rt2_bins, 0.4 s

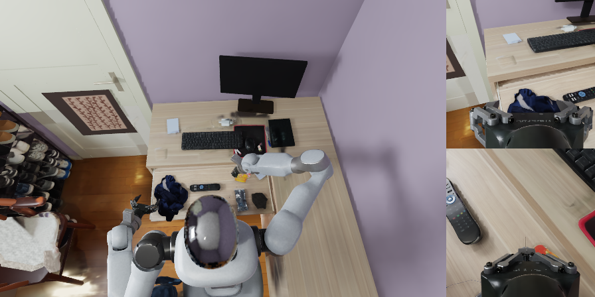R 470 -103 51, 22 29 -93, 79 -61 0, 1. L 300 344 217, 78 -20 -59, -27 -96 -2, 102. Camera -112 -31 1473, 47 -2 -88, -6 -100 -1

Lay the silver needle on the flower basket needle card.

0 126 91 114 129 128 78 255 128 128 128 128 128 128 0
